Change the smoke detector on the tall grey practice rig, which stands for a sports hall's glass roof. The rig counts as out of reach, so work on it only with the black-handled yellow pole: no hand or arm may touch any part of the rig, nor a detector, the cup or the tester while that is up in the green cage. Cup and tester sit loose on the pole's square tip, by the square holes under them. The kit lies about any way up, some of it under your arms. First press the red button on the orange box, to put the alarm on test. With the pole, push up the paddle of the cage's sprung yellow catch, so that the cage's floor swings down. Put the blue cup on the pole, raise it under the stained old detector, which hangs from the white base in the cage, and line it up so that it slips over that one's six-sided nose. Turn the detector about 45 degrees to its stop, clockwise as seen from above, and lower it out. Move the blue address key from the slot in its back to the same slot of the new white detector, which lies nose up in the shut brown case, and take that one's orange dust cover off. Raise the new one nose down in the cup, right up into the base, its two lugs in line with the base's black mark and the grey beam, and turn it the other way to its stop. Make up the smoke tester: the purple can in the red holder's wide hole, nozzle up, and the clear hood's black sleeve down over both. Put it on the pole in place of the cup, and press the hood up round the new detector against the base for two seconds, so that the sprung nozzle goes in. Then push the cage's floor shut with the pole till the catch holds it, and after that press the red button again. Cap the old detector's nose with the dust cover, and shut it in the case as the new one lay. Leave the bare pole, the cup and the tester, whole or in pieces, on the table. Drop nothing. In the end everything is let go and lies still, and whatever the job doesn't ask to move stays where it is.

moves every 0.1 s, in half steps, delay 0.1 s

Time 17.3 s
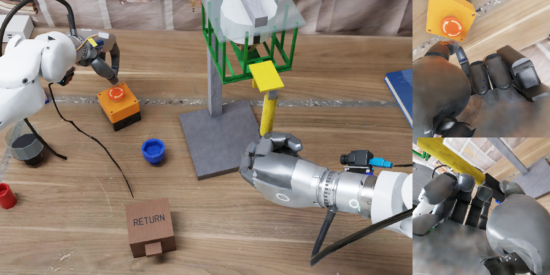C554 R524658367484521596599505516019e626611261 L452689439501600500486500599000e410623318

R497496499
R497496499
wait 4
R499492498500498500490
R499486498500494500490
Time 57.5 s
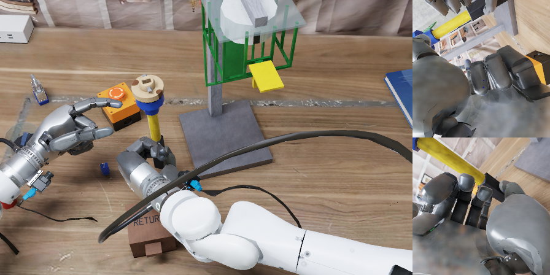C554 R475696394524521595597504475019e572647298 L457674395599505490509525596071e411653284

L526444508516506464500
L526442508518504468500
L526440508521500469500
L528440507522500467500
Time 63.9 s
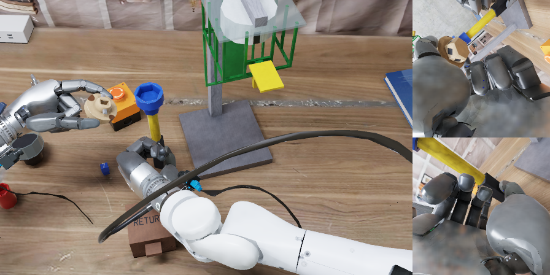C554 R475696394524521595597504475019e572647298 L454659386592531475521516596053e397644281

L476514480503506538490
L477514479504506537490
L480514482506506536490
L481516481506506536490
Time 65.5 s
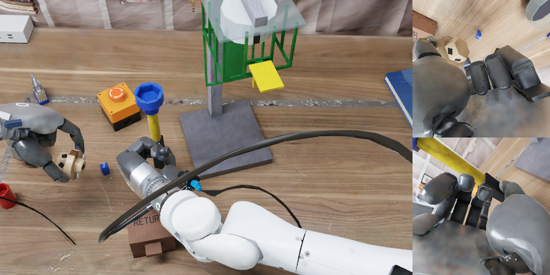C554 R475696394524521595597504475019e572647298 L438678373508598484520514597053e378618270

L500516488516514530490e505524485
L504516491517514527490
L500516493518514529490
L501518490518516529490e502516485
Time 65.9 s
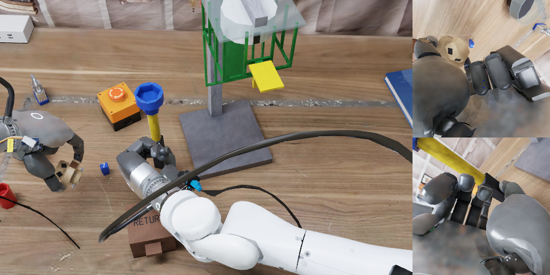C554 R475696394524521595597504475019e572647298 L435683372483599497526508596053e378620267

L503520489517516527490e506524482
L507520489517518524490
L506520491519520526490
L505522490519520526490
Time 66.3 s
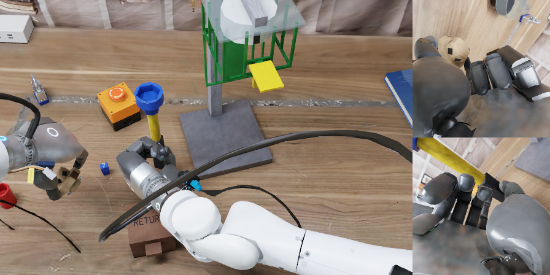C554 R475696394524521595597504475019e572647298 L434687371463592514537501593053e379622264

L506524491517520524490e506520480
L508526490516520523490e507526477
L511526491517522520490
L509524492518524522490
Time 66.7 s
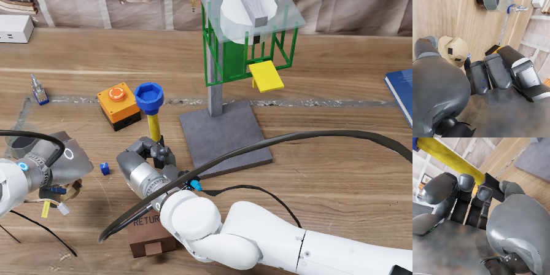C554 R475696394524521595597504475019e572647298 L433691371449579533550496587053e379624261

L506526491518524522490
L507526493517524520490e504512479
L506528491517524520490e505516478
L507528493518522517490
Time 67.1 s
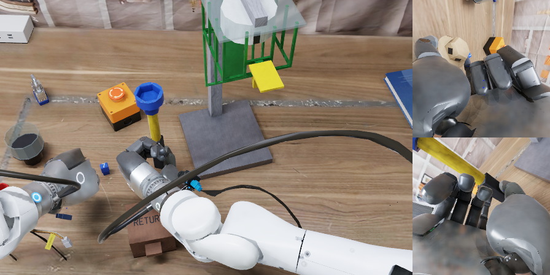C554 R475696394524521595597504475019e572647298 L434695371444563554566494575053e379624257

L506530494516522518490
L501530494517524520490
L501530494517524520490
L501532494517522520490e505514485
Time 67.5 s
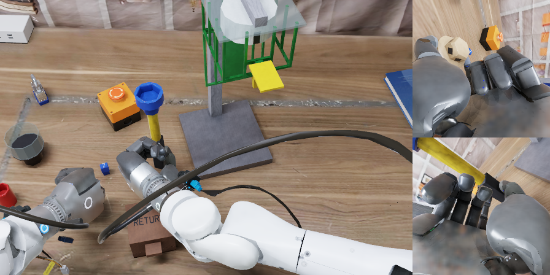C554 R475696394524521595597504475019e572647298 L435700371447545572579494561053e380625255

L500532496516520518490e508520486
L499532494511516514490
L498526497509512511490
L500520500506506506490
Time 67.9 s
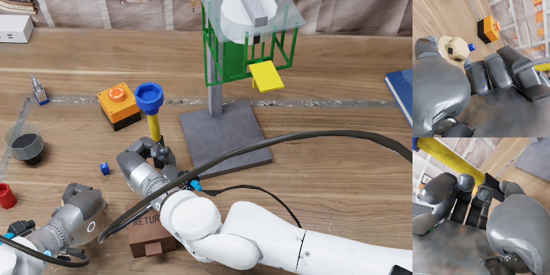C554 R475696394524521595597504475019e572647298 L435705370453530583587499549053e381628253

L499514503504502502490
L499512503
L499512503501502502490
L500508504
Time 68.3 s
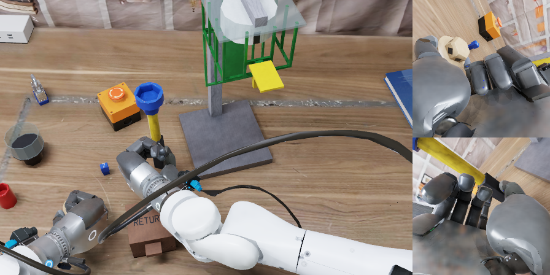C554 R475696394524521595597504475019e572647298 L435709370455527585588501547053e382630252

L500502504
L500498504
L499498503
L500496504
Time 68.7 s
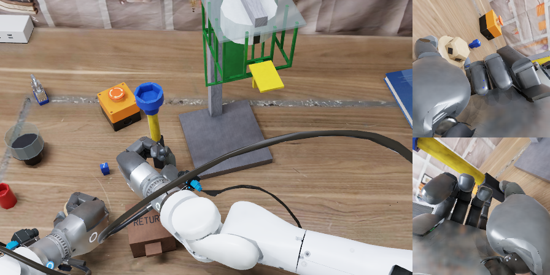C554 R475696394524521595597504475019e572647298 L435710370455527585589501546053e382630252

L499498503
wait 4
L500506500
L500512500501500497490
L500516500
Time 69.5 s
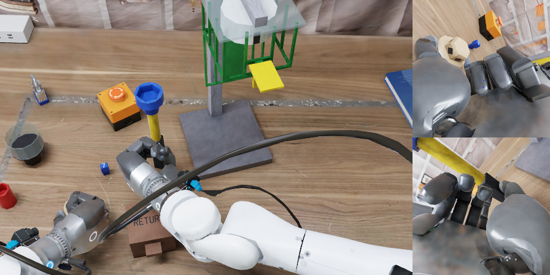C554 R475696394524521595597504475019e572647298 L435710371455526585589500546053e382631252

L500512500
L500506500497500499524
L500502500499500498524
L500500500500500500514
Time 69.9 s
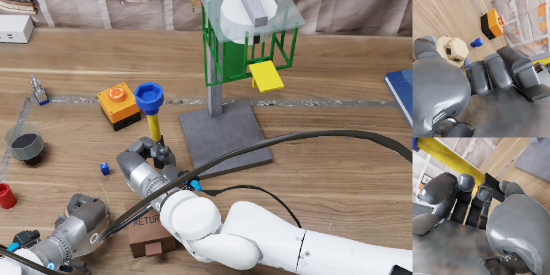C554 R475696394524521595597504475019e572647298 L435712371456527585589499546064e383632252

hold
hold
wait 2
L511494479
L520488460
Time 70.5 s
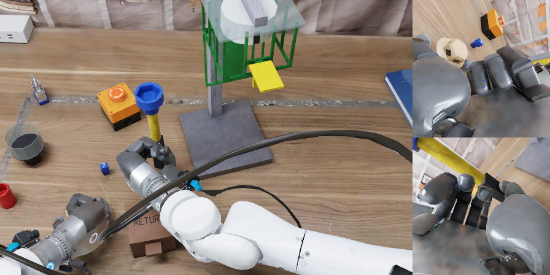C554 R475696394524521595597504475019e572647298 L435712370455527585588500547071e383632252

L529486447
L529486447
L522490463
L515494479
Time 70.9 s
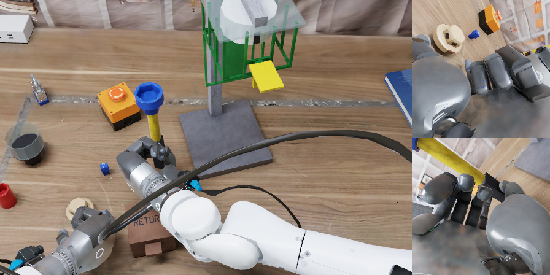C554 R475696394524521595597504475019e573647298 L439709361455527585588500547071e381628248

R525498487500498500490 L507498463500508500500
R551498476 L506502437500516500500
R555502475499498498490 L504510434498514501500
R557502474 L512510436498514501460e495478465
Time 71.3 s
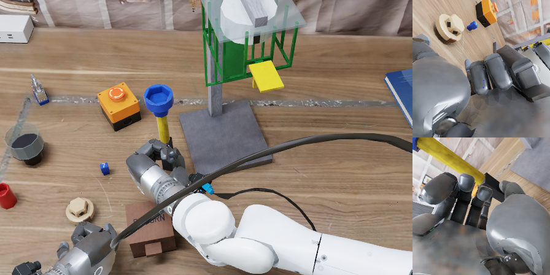C554 R481695391523521595597504476019e579647296 L441709353461527588591499541071e379623246

R559500470500496500490 L519508432500518500460e497482462
R555502475 L515508441499516498460
R556502477 L529510452497516499469
R561500477501496502490 L545510456498520501489e505504481
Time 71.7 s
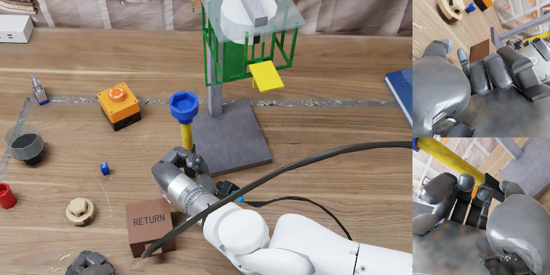C554 R491695387521521595597503477019e589645292 L444710342470527592595499531012e378619241

R556500480 L546508460500518500500e507512477
R545502486 L534506475499510498500
R531500490 L531504486499508498500
R532498494500498500490 L535502492500508500500
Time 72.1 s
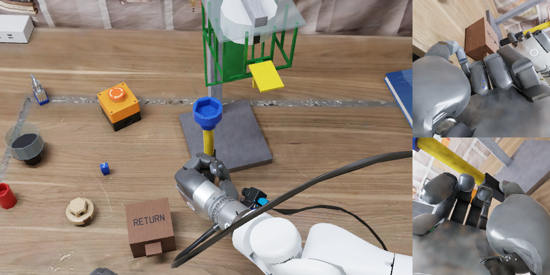C554 R502695383520520596598504479019e599641287 L453711335481526595598500519000e379620239

R533498496 L535504495500508500500
R533498496 L536502497499508498500
R533498496500498500490 L536502497499508498500e510520494
R533498496 L537500499500508500500e510522494
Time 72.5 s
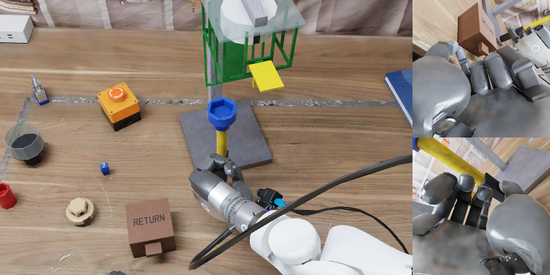C554 R508694382518520596598504480019e604639284 L459712334487527595599500514000e380623239

R534498498500498500490 L535500500500506500500
R532498494 L534500502502506499500
R535500495 L536500501499506498500
R533500496500498500490 L536502501499506498500
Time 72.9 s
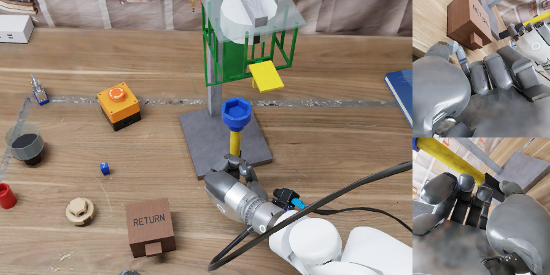C554 R514694382517520596598504482019e608635281 L465713335491526596600501509000e382627239

R533498496 L537500503501508497500
R522498498 L523500500
R517500497 L517502501
R516498495501498502490 L519504500498504501500
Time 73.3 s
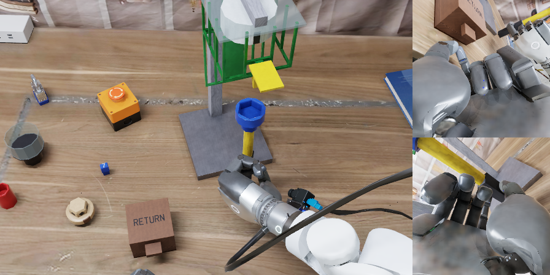C554 R519694381516520597598504483019e612633279 L471713335495526596600500506000e383631240

R521500496 L522500501
R516500499 L515498502
R513500499 L514498501
R513500499 L516500499500504500500
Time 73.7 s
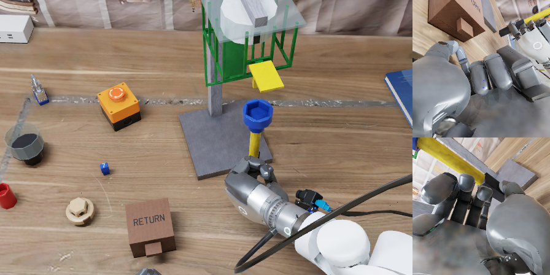C554 R522693381515520597599504483019e613631277 L474713336496527596600501504000e384633241

R515500498 L519500500
R515500498 L517500501
R512500497498498501490 L513500499500502500500
R506500499 L508498498
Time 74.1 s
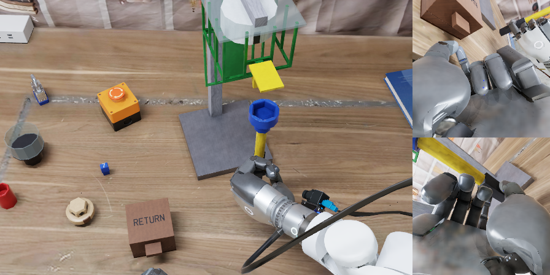C554 R525693380515520597599504484019e615630276 L476713336497527596600501503000e385634241

L504498500
L503500498
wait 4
L499504514501502497500
L499508529
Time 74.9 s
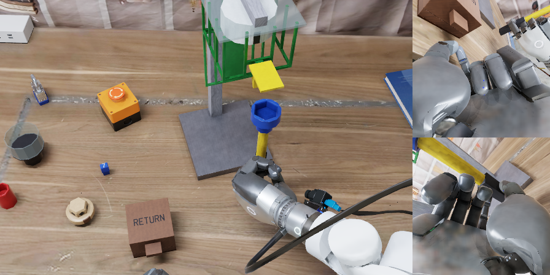C554 R526693380514520597599505484019e615630275 L477713336499527596600500501000e386635242

L493510537
L493508535
L493506530
L491504527
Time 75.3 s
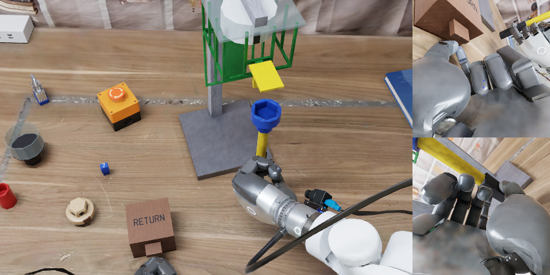C554 R526693380514520597599505484019e615629275 L477714342499526597600499501000e387637244

L493480519496500500500
L493458516490500499500
L496440521488502500500
L496440524489502502500
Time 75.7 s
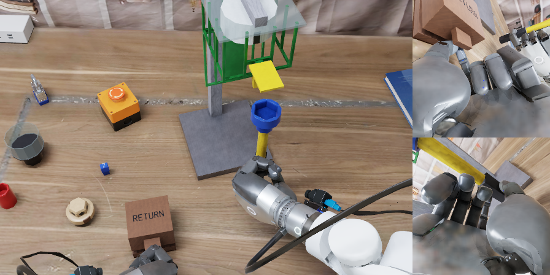C554 R526693380514520597599505484019e615629275 L476710345499533595600499501000e385635248

L495440534489502502500
L494444539488502500500e486476546
L490448548489500502500e491482550
L489454551490500504500
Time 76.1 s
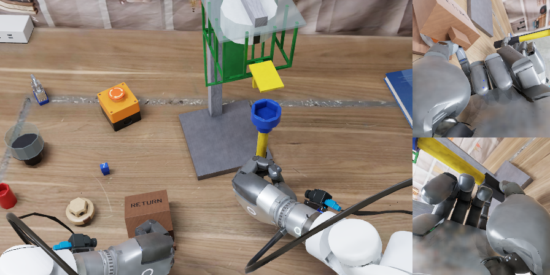C554 R526693380514520597599505484019e615629275 L475701350500543590600498501000e382631255

L491464546492500502500
L491472539494500501500
L489482535494500501500
L489484535494500501500
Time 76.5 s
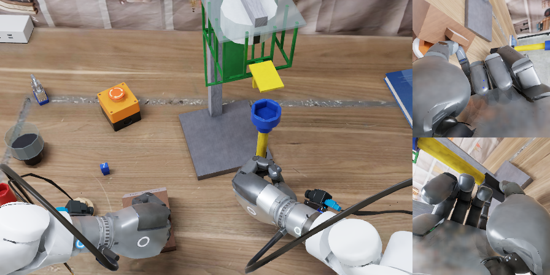C554 R526693380514520597599505484019e615629275 L474695357500550587600499500000e382630264

L490488534493500500500
L490490534493500500500
L490494534493498500500
L492494536491498501500
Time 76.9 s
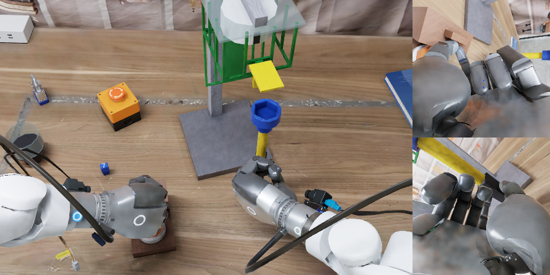C554 R526693380514520597599505484019e615629275 L473692363501554584600499500000e384631270

L492496533491500501500
L492496536493500500500
L491502531493498500500
L493502528494498501500
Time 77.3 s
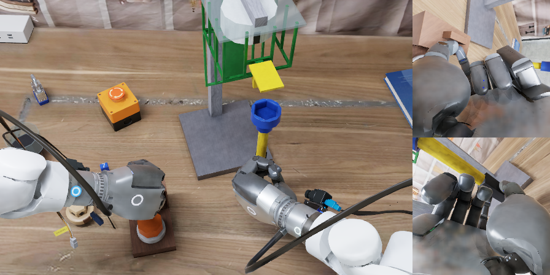C554 R526693380514520597599505484019e615629275 L472692369501559581600499500000e386632277

L494502520494500501500
L496502512
L496502512497498499500
L496504512496498500500
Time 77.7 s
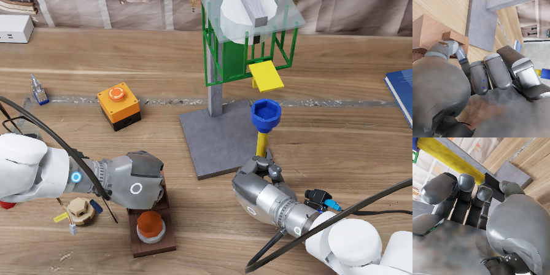C554 R526693380514520597599505484019e615629275 L471692373500562579600499500000e388633281

L495504515496500500500
L496504517496500500500
L496504512
L496502505
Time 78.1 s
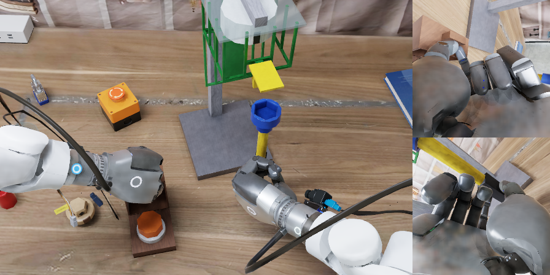C554 R526693380514520597599505484019e615629275 L471692375500564577600499500000e389633284

hold
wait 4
L501478486
L504456472
L497466472496492493500
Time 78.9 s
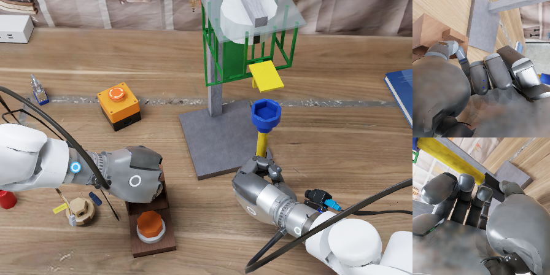C554 R526693380514520597599505484019e615629275 L471690373500565576600499501000e389633283

L485492476493482488500
L476508477490476487540
L479508473489476486540
L478506476489476486540
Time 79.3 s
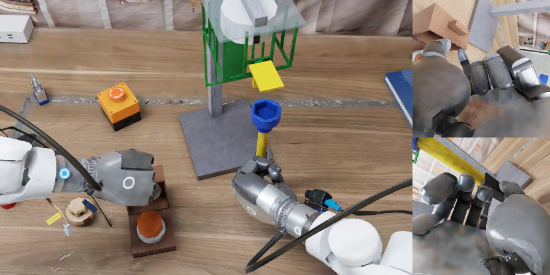C554 R526693380514520597599505484019e615629275 L468688368496570571599491514026e386633276

L476506477487478487530
L479504478489476486517
L479506478488474484505
L481508474485472483500
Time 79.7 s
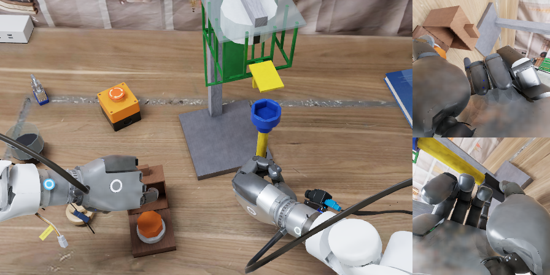C554 R526693380514520597599505484019e615629275 L464689363493577564593483531063e385634266

L481508477485470483500e498506447
L486506481486470481500e502508450
L488508481484470482500
L493510485484470482500
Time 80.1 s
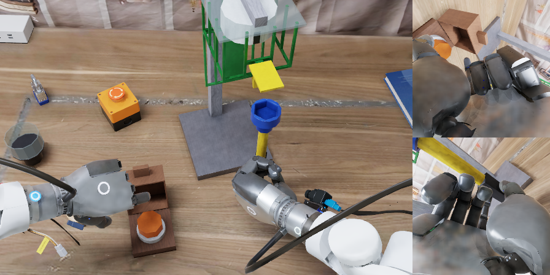C554 R526693380514520597599505484019e615629275 L461691359491585553582476552063e386636256

L498508489485470483500
L502508492484470482500
L507506493486472481500
L508506498486472481500
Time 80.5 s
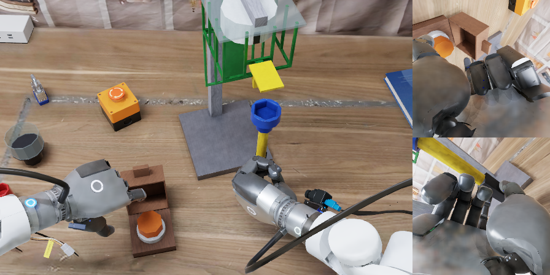C554 R526693380514520597599505484019e615629275 L461692357493591541565473571063e389641249

L511506498484470482500
L512508497484470482500
L516508495485472479500
L516508495483472480500
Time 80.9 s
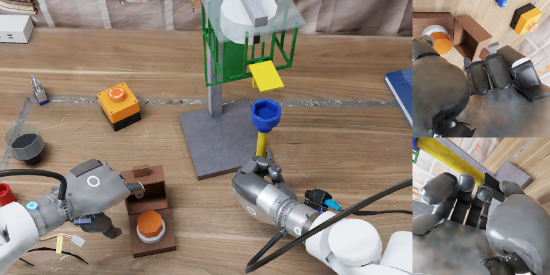C554 R526693380514520597599505484019e615629275 L462694358498596529544474586063e395647243

L514508496484470482500
L516506495486472481500
L516506495485472479500
L514506496483470480500
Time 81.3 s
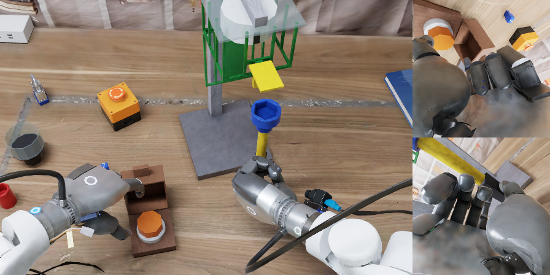C554 R526693380514520597599505484019e615629275 L464695358506598519521480596063e403652238

L516506495483470480500
L518506496485472479500
L516506495485472479500
L514506496483472480500
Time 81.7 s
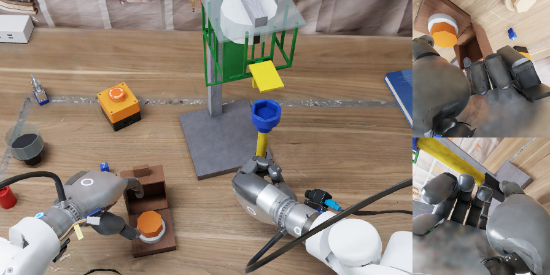C554 R526693380514520597599505484019e615629275 L466697358517598510498490599063e412657234

L515506498483472480500
L513500499491484489500
L509496499498496497500
L503494501
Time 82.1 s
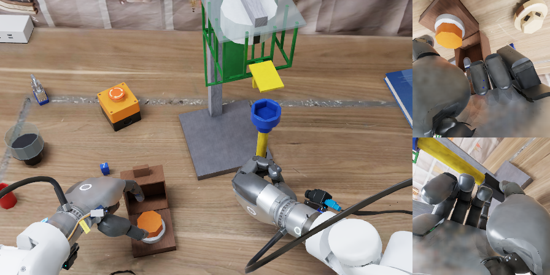C554 R526693380514520597599505484019e615629275 L468699357525597504482500598063e420660231

L501496502
L501496502
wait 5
L504508502502500499500
L508518505502502496500
L508528502
